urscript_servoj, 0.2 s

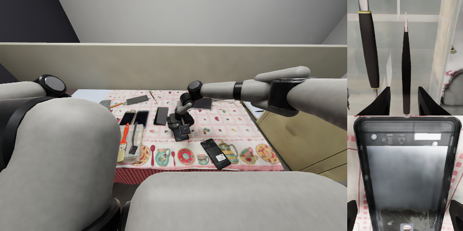R joints -67 16 -77 -76 -39 -44 -63, 460 24 19, 0 -1 -100, -20 98 -1, 89. L joints -31 92 -31 -107 -68 -71 -23, 370 415 82, 0 -1 -100, -9 100 -1, 27. Torso joints 600. Base. Camera 63 61 508, 71 0 -70, 0 -100 0
servoj([-1.1655, 0.2736, -1.3453, -1.3226, -0.6764, -0.7734, -1.0944]) # right
rq_move(2) # right
servoj([-0.5395, 1.6095, -0.5395, -1.8671, -1.1790, -1.2362, -0.3959]) # left
rq_move(179) # left
set_torso([0.600])
set_base([0.000, 0.000, 0.0000])

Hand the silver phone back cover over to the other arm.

servoj([-1.1579, 0.2699, -1.3453, -1.3166, -0.6874, -0.7734, -1.0890]) # right
rq_move(1) # right
servoj([-0.5517, 1.6158, -0.5395, -1.8682, -1.1617, -1.2476, -0.4029]) # left
rq_move(176) # left
set_base([0.000, 0.000, -0.0007])
